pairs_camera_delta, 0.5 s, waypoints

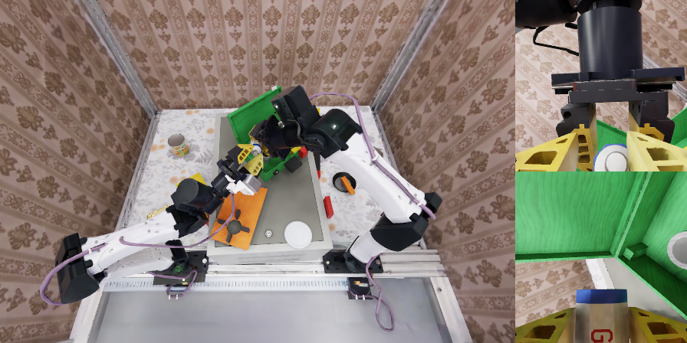R 3 -86 621, -58 -1 81, 62 64 45, 32. L -8 -48 565, 69 -72 2, 63 61 49, 31. Camera 845, -3 -50 -87

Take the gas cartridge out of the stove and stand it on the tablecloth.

R: position x=+2 y=-3 z=-3 rotation rx=+1.0 ry=+0.5 rz=+0.8 grip=-32 | L: position x=-11 y=+15 z=+9 rotation rx=-1.2 ry=-1.5 rz=+0.1 grip=+1
